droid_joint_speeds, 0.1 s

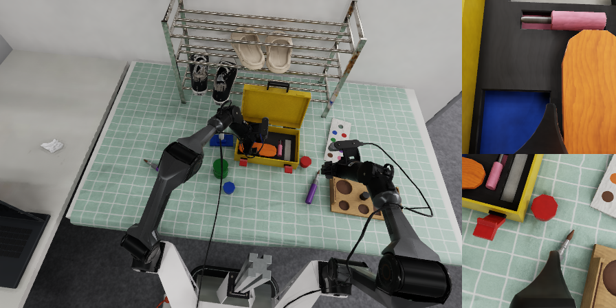R joints -1 76 -48 15 37 -25, 318 -276 147, 52 12 -85, 24 -97 1, 56. L joints -25 138 -115 -34 61 80, 432 -29 31, -2 -53 -85, -100 4 0, 64. Camera -117 40 910, 50 3 -87, 11 -99 3

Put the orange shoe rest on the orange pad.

[0.00, 0.00, 0.00, 0.00, 0.00, 0.00, 0.43, 0.00, -0.04, 0.02, -0.01, -0.01, -0.01, 0.37]
